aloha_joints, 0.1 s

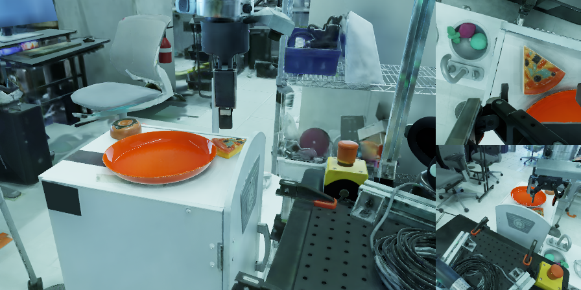R joints 47 3 -57 -142 1 144 -31, 461 -89 58, -1 -2 -100, -34 94 -1, 77. Camera 242 476 278, 35 -84 -41, -92 -38 0
[0.817, 0.046, -0.996, -2.485, 0.017, 2.509, -0.536, 0.87]

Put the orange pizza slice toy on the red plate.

[0.827, -0.015, -1.010, -2.520, -0.035, 2.515, -0.500, 0.88]
